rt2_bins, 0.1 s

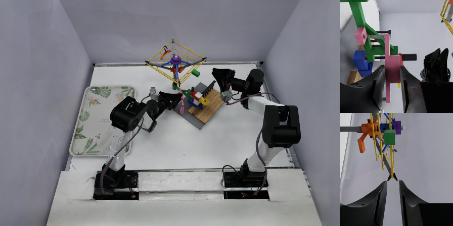R 450 -167 263, 34 94 0, -1 1 100, 20. L 424 -2 108, 77 -63 2, -1 1 100, 24. Camera -173 54 959, 50 0 -87, -1 -100 0

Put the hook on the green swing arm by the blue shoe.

0 128 128 128 128 128 128 191 128 128 128 128 128 128 255
